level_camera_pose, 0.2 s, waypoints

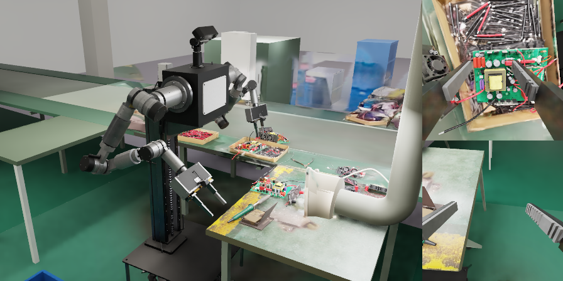R 20 684 1171, 69 61 -39, -49 -1 -87, 92. L 303 745 2156, 19 96 -18, -70 0 -71, 52. Base. Camera 851, 0 34 94, 100 0 0
R505671543569561461451499413092 L576686789519596482430500429052 B500500500

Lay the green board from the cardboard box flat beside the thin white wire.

L572691793519596482430500429049 B500500501
